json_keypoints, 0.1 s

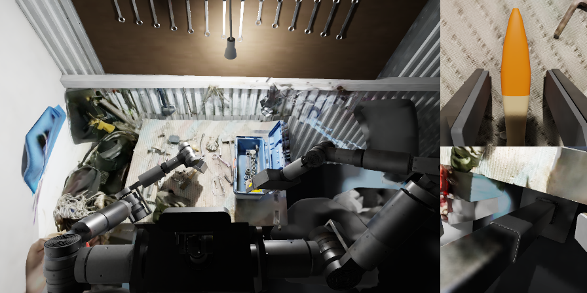R 274 -212 350, 2 49 -87, 14 -87 -48, 80. L 558 54 18, 17 -12 -98, -56 -83 0, 32. Camera -138 -50 1319, 54 -2 -84, -3 -100 1
{"right": {"points": [271.6, -270.3, 455.1, 267.1, -168.5, 374.4, 281.1, -255.1, 326.4]}, "left": {"points": [538.0, 68.7, 135.6, 543.8, 33.1, 18.2, 573.1, 75.8, 18.2]}}

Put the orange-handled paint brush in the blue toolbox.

{"right": {"points": [273.5, -270.8, 455.8, 269.3, -169.1, 374.9, 283.2, -255.7, 327.0]}, "left": {"points": [537.5, 69.3, 132.5, 543.6, 33.4, 15.2, 573.1, 76.1, 15.2]}}
